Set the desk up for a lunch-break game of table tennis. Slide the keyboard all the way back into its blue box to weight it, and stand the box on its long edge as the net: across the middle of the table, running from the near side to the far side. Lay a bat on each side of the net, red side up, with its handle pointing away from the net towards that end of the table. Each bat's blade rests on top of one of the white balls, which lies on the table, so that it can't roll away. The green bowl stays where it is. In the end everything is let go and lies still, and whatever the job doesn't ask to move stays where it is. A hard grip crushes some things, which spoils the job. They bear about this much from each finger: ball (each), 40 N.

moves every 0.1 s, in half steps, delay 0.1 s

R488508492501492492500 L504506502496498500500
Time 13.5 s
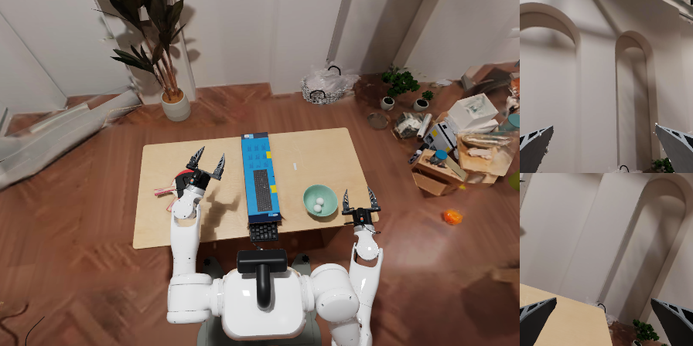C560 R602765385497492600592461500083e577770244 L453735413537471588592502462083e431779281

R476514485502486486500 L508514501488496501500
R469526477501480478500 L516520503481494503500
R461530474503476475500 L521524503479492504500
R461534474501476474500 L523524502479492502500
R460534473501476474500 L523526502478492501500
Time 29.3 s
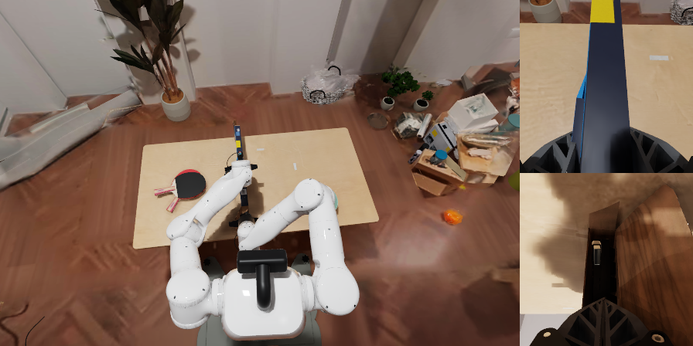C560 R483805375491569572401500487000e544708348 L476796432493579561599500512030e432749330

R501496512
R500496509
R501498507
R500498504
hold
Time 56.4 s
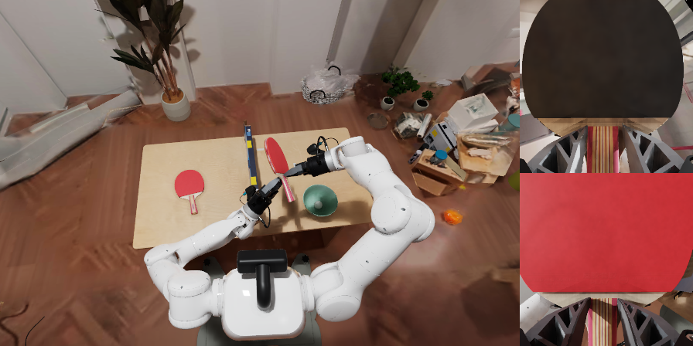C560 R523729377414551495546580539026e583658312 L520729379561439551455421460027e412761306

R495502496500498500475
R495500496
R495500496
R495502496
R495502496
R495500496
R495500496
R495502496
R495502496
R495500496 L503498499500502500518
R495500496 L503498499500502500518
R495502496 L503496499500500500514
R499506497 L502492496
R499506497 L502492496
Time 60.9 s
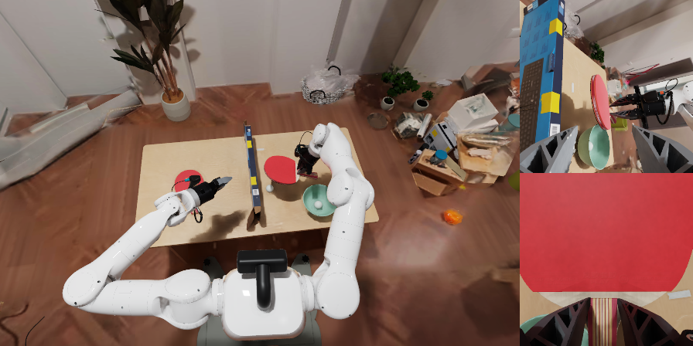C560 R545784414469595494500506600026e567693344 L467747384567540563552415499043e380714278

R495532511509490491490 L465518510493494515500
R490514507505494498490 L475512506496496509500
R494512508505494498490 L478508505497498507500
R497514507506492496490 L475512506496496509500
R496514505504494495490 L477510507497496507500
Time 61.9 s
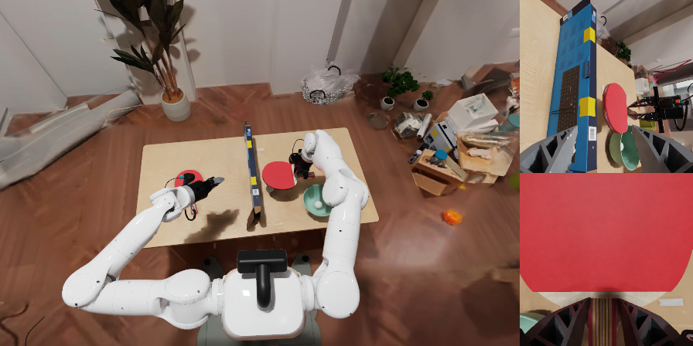C560 R543793416477597499490499599026e564696346 L459752385559552562563423505043e380714278

R499506506 L487506505
R499500502 L490504502
R501496503 L492504503
R501496503 L492502503
R500496504 L492502503
R500496504 L492504503
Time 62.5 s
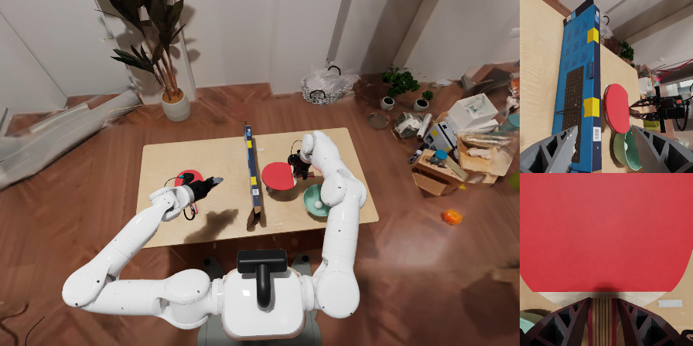C560 R543794416478597499489498599026e564696346 L459752386558553562564423505043e380714278

R501496503 L494502504
L495502502
hold
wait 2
R498522499 L488514501495498506500
R496546498 L477526503494498513500
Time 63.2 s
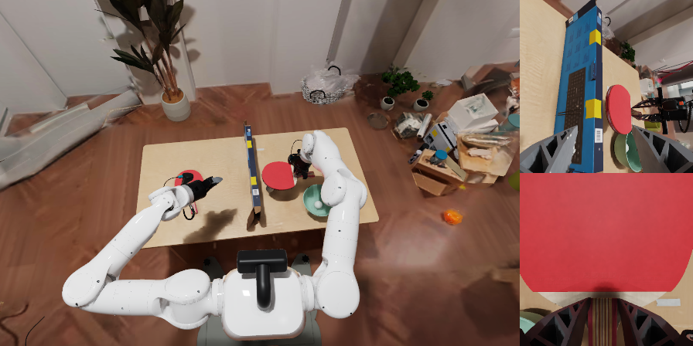C560 R543794417477597500489497599026e564698346 L456754386556555562566425508043e380714279

R495568491 L469534506494500517500
R494572493 L460546506490498522500
R496546494 L476528505494498513500
R496542494 L478526505494500513500
R498550499 L464540506491498520500
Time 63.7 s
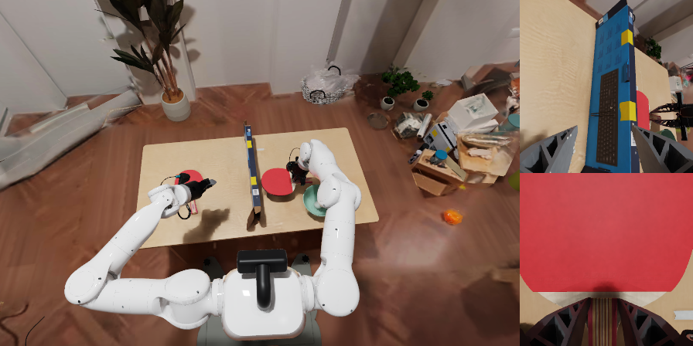C560 R543808416478597501489497599026e562706347 L448763387546567558577437513043e380716281

R497556492 L461542509491498520500
R498544495499500502490 L464542506491498520500
R498530499500500504490e507534499 L464540506491498520500
R498524499e510530498 L469538506492500518500
R497512501498500504515 L468536508494498519500
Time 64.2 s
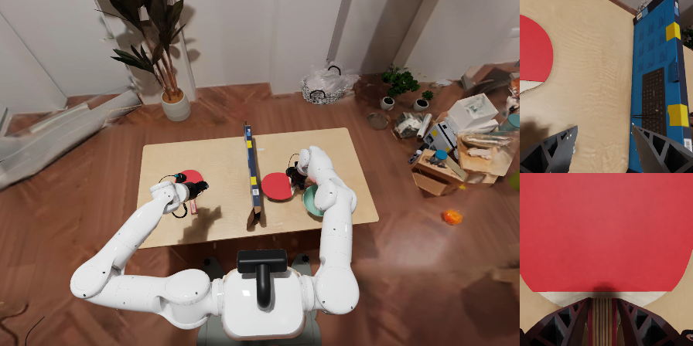C560 R543819415476597500489498599027e563712348 L436775389528580553588456520043e381720285

R496504498499500502515 L471538507493498516500
R504472502502500501512 L473536506493500516500
R512444499 L472534505493498516500
R521430498 L479526504494498513500
R519434487 L483522503495500511500
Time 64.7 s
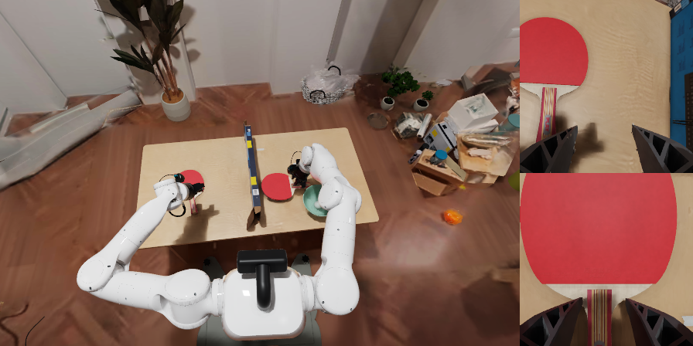C560 R545808415475597500489497599039e567705346 L428783390515586548592470524043e382723289

R518440484 L485520504496500509500
R523442478499502497500 L485520504496500509500
R527444468 L483522503496500509500
R522456475499502497500e537456475 L488516503497500507500
R527470468501506494500e541460472 L486518502496500509500
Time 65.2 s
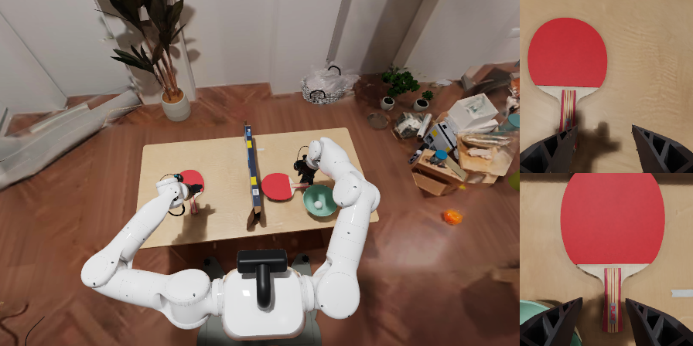C560 R551794410478598501491497600039e575690340 L423788391507589545594479526043e384725292

R529476456503508493500 L483522503495500511500
R535482452505506489505 L486522502495500511500
R538494449504508486505 L486520502496498509500
R537498453501508487505 L488518503496500509500
R534498454500508489500 L487518505496500509500
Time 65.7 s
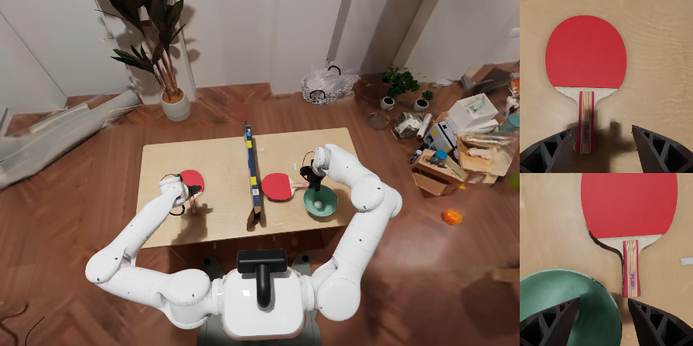C560 R561791399488599507498493600045e583680332 L419793391498591542596489527043e385727294

R531498459502508490500 L489516504497500507500
R529498460502506490500 L490514502498500505500
R526498466502506490500e527488475 L493512501498500505500
R524498471501504492500e526494477 L493512501498500505500
R508500482 L499506502
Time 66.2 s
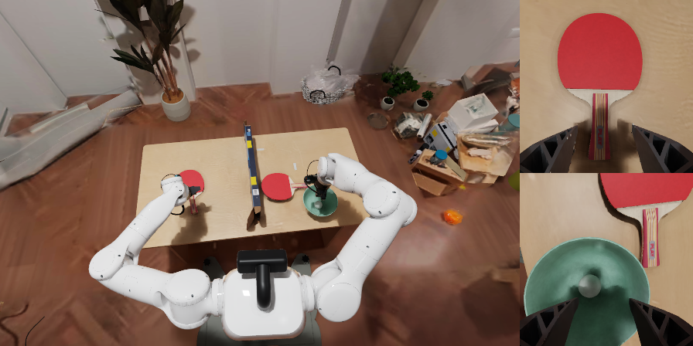C560 R567790391497599510502491600046e588676327 L416796392494592540596494528043e386728296

R509500484502502496505 L499504502
R514500482502504496505 L497504501499500502500
R512500483500504496500 L499506502
R512500488 L502504501e504512502
R510502487501502498500
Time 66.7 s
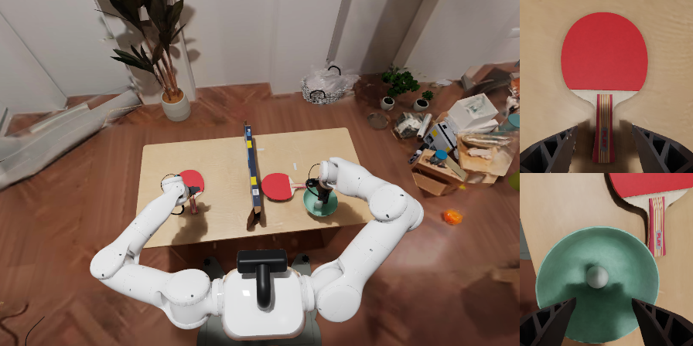C560 R570789388500599511504489599050e590674324 L415797392492592539596496529043e386729296

R510502487502502496500 L504502500
R510502487
R509500489499502497500
R506500492
R502502495
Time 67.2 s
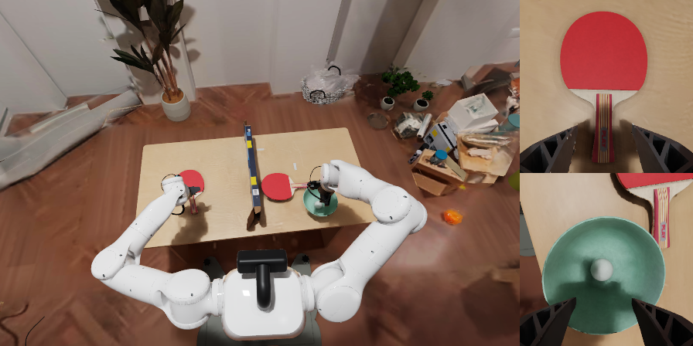C560 R572789386502599511505488599050e591675323 L415797392493592539596495529043e386730296

R502502496
R502502496
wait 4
R501530503
R504560506
R502546501
R498544504 L499520508499500502500
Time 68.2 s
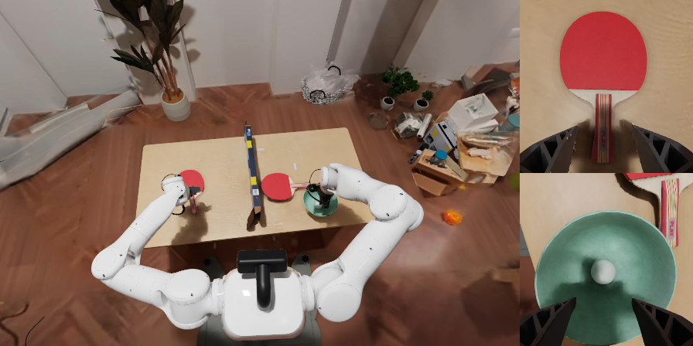C560 R573797386502599511506489599050e591679326 L415797392493592539596495528043e387731297

R497558512 L498540514500500504500
R500568504 L501550513
R499560506 L499558517498500504500
R499558508e502548521 L495566522
R499554508e503546517 L498566519499500502500
